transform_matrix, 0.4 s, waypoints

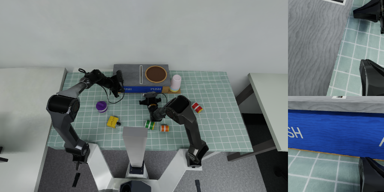R 388 -52 29, 89 19 -42, 20 -98 -1, 0. L 360 111 119, 16 -55 -82, -96 -29 1, 0. Camera -162 -24 914, 52 0 -85, 3 -100 2
right matrix: 0.413 0.204 0.888 0.388 0.073 -0.979 0.191 -0.052 0.908 -0.014 -0.419 0.029; gripper: 0.000
left matrix: 0.249 -0.955 0.158 0.360 -0.784 -0.295 -0.546 0.111 0.569 0.012 -0.822 0.119; gripper: 0.000

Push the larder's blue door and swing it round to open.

right matrix: 0.418 0.201 0.886 0.427 0.073 -0.979 0.188 -0.052 0.905 -0.014 -0.424 0.030
left matrix: 0.246 -0.956 0.162 0.360 -0.783 -0.295 -0.548 0.111 0.571 0.008 -0.821 0.120
